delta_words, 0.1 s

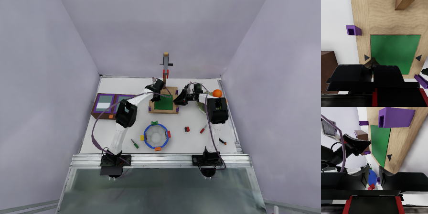R 138 896 566, -90 38 20, 38 92 -2, 34. L -25 923 600, 1 86 51, 100 0 -3, 0. Camera 973, 1 87 50, 100 -2 0

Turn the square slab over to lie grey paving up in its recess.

R up 1 away 1 close 1 L right 4 down 10 away 4 tipaway 1 tipright 1
